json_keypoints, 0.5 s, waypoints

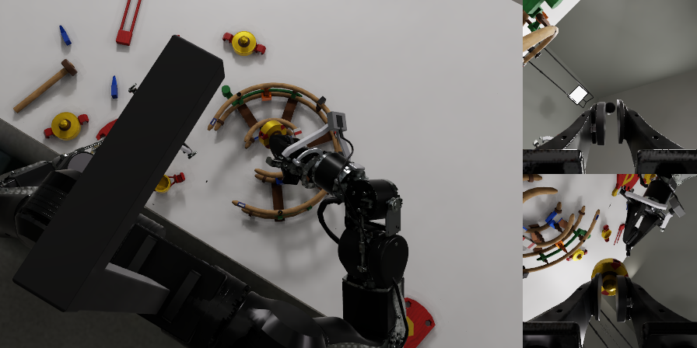R 270 3 239, 24 80 -54, -44 59 68, 16. L 285 182 166, 90 -37 23, 19 81 55, 12. Camera 38 -107 1193, 18 11 -98, 53 -85 0
{"right": {"points": [242.0, -94.0, 304.2, 278.3, -7.9, 226.7, 262.5, 13.1, 251.0]}, "left": {"points": [177.2, 225.7, 138.0, 288.5, 195.1, 174.6, 282.4, 168.7, 156.7]}}

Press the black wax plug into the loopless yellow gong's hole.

{"right": {"points": [241.0, -91.6, 305.2, 272.7, 0.2, 234.0, 263.8, 11.8, 247.7]}, "left": {"points": [219.4, 195.0, 131.6, 288.6, 118.5, 193.6, 286.7, 106.5, 177.7]}}
